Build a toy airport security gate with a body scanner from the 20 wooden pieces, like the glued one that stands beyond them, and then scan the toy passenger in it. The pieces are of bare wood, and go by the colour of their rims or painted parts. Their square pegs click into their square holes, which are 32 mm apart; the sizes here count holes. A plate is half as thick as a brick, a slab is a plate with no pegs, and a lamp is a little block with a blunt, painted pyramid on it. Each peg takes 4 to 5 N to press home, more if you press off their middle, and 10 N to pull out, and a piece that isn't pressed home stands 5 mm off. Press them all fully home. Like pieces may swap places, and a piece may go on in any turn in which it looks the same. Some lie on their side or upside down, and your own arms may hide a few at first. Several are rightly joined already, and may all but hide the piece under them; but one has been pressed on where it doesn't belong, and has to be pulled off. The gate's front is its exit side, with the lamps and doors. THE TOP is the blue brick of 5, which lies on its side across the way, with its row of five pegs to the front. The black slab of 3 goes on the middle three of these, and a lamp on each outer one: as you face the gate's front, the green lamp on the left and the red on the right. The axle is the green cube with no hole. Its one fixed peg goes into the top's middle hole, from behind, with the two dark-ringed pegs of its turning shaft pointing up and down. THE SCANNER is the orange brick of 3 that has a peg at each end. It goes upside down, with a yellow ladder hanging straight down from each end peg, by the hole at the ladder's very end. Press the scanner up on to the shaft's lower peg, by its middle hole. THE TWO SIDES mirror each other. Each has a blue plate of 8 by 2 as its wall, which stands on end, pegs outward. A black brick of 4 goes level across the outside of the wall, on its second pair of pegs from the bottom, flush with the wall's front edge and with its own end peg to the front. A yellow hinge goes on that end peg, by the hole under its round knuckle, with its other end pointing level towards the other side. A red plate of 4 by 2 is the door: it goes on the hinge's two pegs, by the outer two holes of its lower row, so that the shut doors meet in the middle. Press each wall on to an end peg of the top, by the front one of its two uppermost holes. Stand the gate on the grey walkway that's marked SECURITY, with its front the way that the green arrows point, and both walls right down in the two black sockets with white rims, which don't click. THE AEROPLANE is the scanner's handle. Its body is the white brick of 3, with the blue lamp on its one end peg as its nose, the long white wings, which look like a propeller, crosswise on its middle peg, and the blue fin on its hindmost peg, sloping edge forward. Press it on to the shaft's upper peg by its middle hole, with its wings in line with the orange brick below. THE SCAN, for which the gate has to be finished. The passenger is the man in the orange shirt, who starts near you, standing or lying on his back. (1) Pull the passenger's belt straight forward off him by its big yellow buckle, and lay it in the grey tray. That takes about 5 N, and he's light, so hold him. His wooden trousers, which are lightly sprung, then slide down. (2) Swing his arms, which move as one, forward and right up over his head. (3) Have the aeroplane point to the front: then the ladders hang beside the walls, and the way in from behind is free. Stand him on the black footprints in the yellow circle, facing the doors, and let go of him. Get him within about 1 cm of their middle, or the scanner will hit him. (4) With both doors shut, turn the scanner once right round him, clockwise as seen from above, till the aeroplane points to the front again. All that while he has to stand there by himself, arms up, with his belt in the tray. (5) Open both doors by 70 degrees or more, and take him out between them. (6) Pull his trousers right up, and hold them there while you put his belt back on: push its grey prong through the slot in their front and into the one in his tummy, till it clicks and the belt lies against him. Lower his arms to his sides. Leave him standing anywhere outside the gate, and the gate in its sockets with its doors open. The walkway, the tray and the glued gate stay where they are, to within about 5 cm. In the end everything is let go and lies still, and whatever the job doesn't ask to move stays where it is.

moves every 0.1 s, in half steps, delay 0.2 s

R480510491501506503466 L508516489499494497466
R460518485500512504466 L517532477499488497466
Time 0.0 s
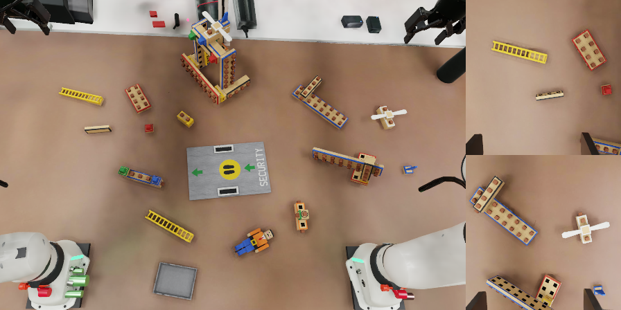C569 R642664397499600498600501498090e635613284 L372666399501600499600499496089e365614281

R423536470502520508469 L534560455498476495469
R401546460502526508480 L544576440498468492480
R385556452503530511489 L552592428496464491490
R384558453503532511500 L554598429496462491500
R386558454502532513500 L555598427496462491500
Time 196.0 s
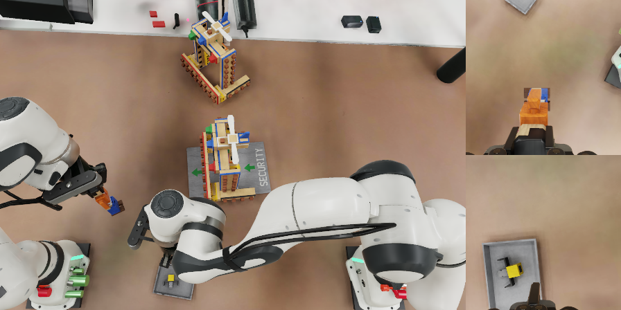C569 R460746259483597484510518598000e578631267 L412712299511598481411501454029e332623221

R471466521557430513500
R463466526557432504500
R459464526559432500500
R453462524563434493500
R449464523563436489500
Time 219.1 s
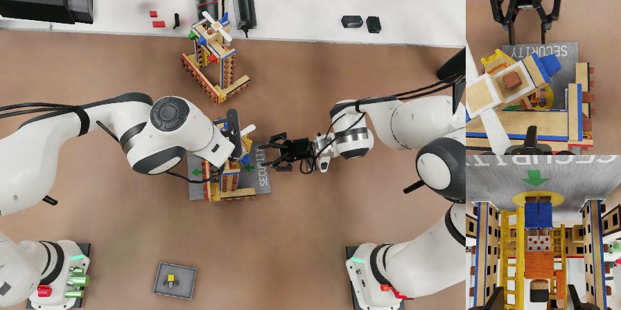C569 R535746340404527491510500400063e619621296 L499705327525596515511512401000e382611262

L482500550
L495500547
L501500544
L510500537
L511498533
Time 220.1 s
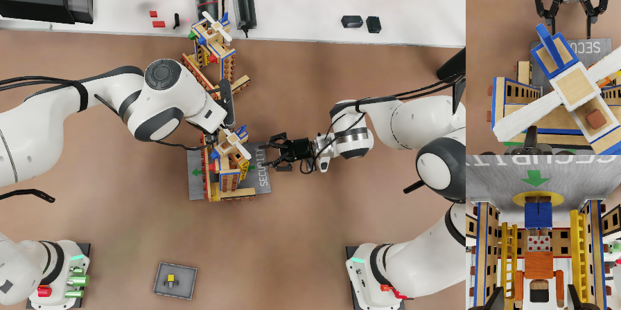C569 R535746340404527491510500400063e619621296 L498706347526595514511512401000e386613271

L518500512
L517500511
L515500510
L512498507
L512498507
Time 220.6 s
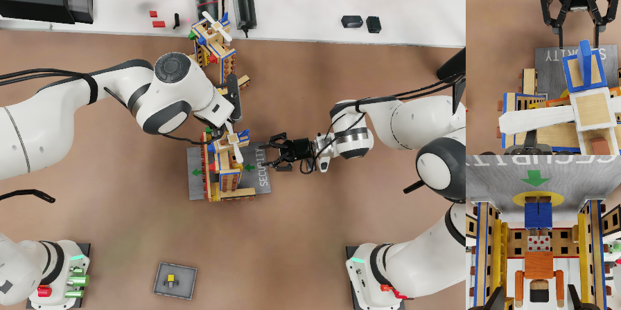C569 R535746340404527491510500400063e619621296 L503706350526596514510512401000e389615275

L512498507
L512500507
L507500504
hold
hold
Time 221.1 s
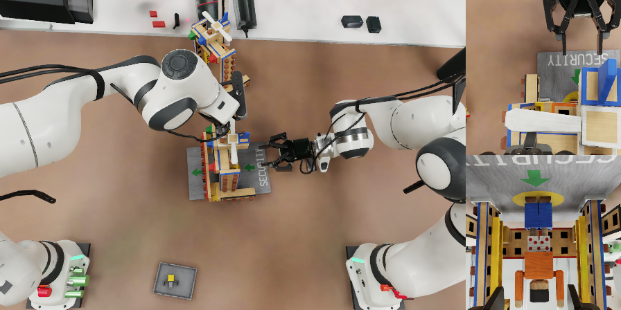C569 R535746340404528491510500400063e619621296 L506706352526596514510512401000e390617277

hold
hold
R500480500500500500492 L479500498
R498462499500500500492 L455500494
R496422498500500500495 L425502482496492498540
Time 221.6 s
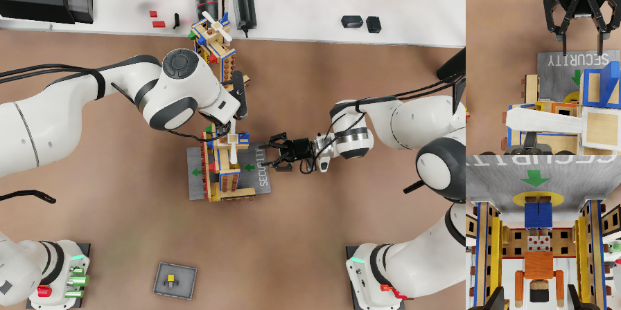C569 R535745340404527491509500400060e620619292 L505706352525596514511512401000e389616275

R495402497 L413506471496486495540
R495384497 L403520443489464487540
R496382495 L401530422483444482540
R497400496499500502500 L400540412476428478540
R496418498 L410542415472418476540
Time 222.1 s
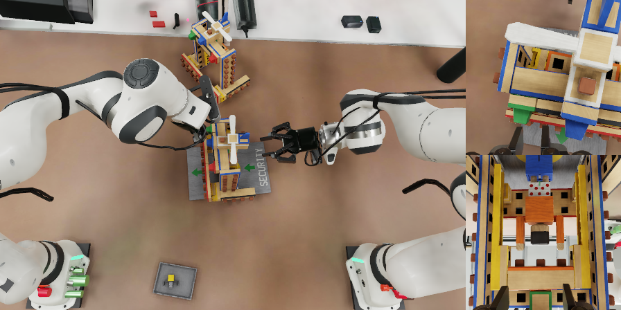C569 R533718340404527491509501400055e625611276 L482709342528595513537501407032e377611260

R498448499 L424546430469416474540
R496462498 L435548435466414475539
R498484499 L454546450463416476529
L465544460460416476520
R500506500 L485544474458416477511
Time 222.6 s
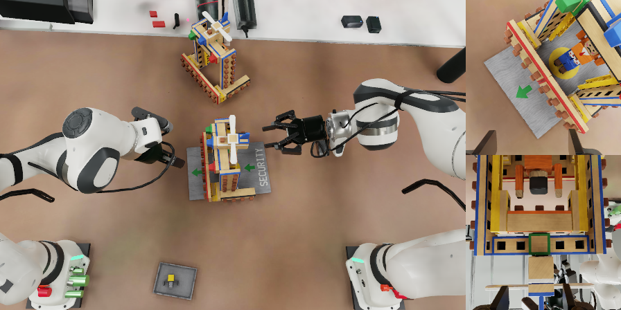C569 R533704339404526491509500400055e630607263 L463721324540591510588465468079e365610240

L494546481458418477500
L516544495455420478500
L527548505452420479500
L546546520450422480500
L558546527450422480500
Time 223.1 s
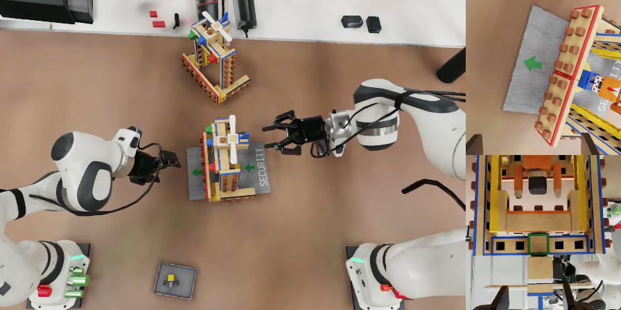C569 R533704339404526491509500400055e630607263 L463732320552585508569453555089e367610244

L578546540445422479500
L591546549445426479500
L595536556454440484500
L587530554463452489500
L562516536477468492500
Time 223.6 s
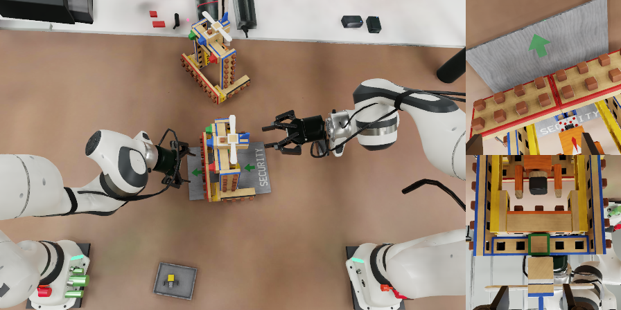C569 R533704339404526491509500400055e630607263 L482744330562579505507487599089e384612266

L542512523485480494500
L514506508492490498500
L503502504
hold
hold
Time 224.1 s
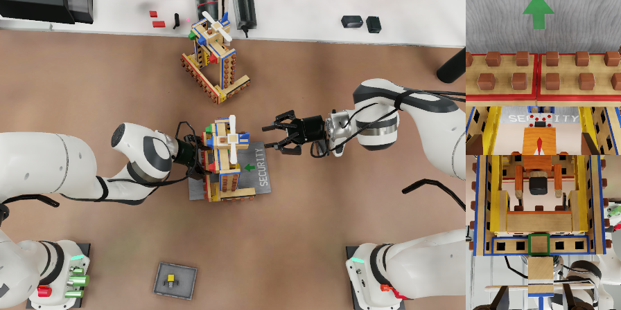C569 R533704339404526491509500400055e629607264 L492747336564577506490501600089e392617276

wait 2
R485504499
R470508497
R452514497
R447516497
R449514497
R453512499
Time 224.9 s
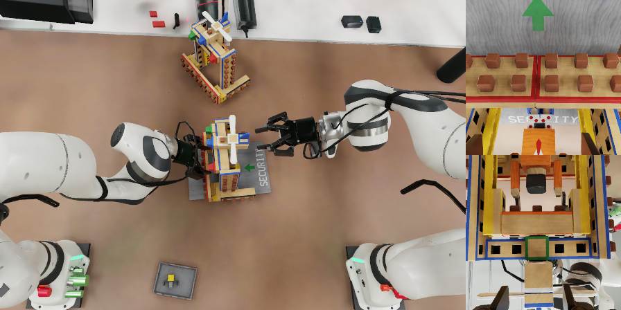C569 R525707338404526491510500400055e627607266 L492747336564577506490501600089e392617276

R462508500
R469508499
R486504501
R496502503
R502500501500500500460
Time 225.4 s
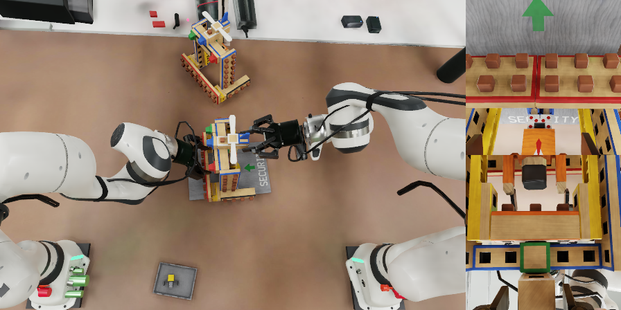C569 R516709338404526491510500400055e623609269 L492747336564577506490501600089e392617276

R500500500500500500460
R500500500500500500460
R500500500500500500460
R500500500500500500468
R500500500500500500468
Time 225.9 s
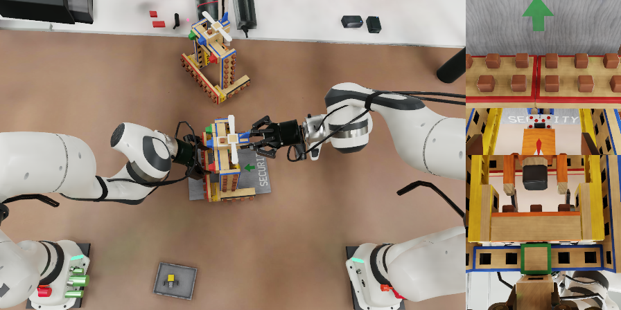C569 R516709338404526491510500400032e623609270 L492747336564577506490501600089e392617276

R500500500500500500468
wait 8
L511516501
L519530503
L527546508502498501500
L531550510
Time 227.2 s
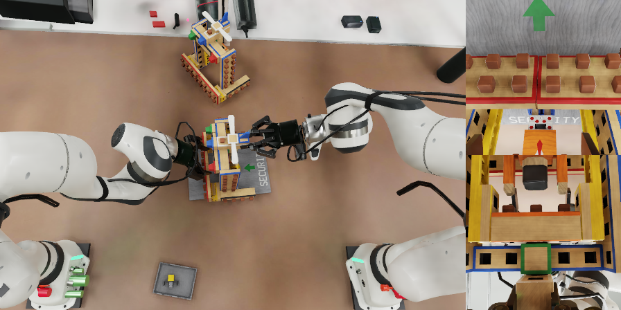C569 R516709338404526491510500400032e623609270 L493750335564577505491501600089e394618278

L510536503
L486522501
L463504501
L454502498
L450502496
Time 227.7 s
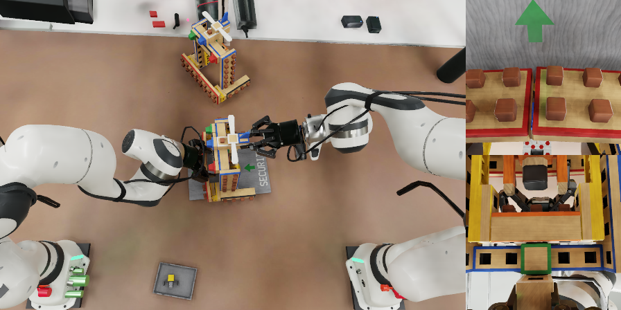C569 R516709338404526491510500400032e623609270 L494757336564577506490500599089e398622283

L451502494
L455502491
L454502489
L464502474
L476500460
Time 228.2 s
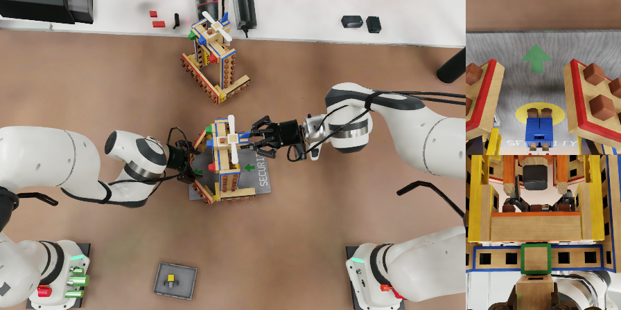C569 R516709338404526491510500400032e623609270 L481758335563577506490500599089e393618279

L490502447
L496500444
L498500453
L499500461
L496500500
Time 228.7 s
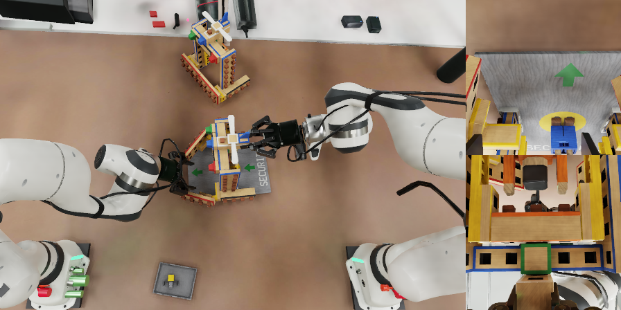C569 R516709338404526491510500400032e623609270 L478758324564577506490501599089e390616274

L495502531
L494502562
L498504567
L498504567
L496502566
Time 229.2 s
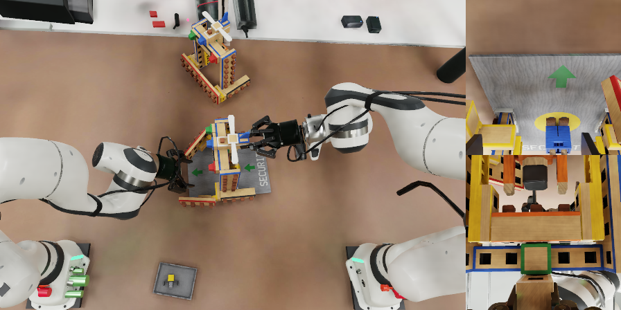C569 R516709338404526491510500400032e623609270 L476757329564577507490500599089e390616275

L494502565
L496502566
L497502555
L498504542
L504498505502500488469
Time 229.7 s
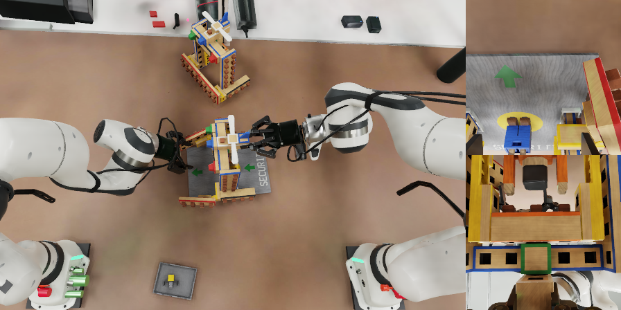C569 R516709338404526491510500400032e623609270 L475757347564577507490500599089e390618282

L512490477503500474469
L520478447506500455473
L525468436508500443483
L548478453508498452493
L566496474504498468500
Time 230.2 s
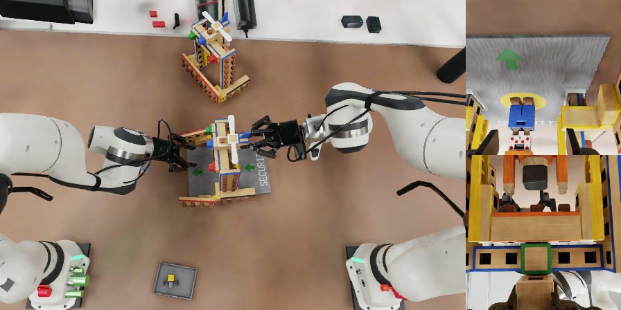C569 R516709338404526491510500400032e623609270 L479754341580560507491501600062e389618283

L573504499502500488500
L556508505
L520506509
L509500505
L497504501
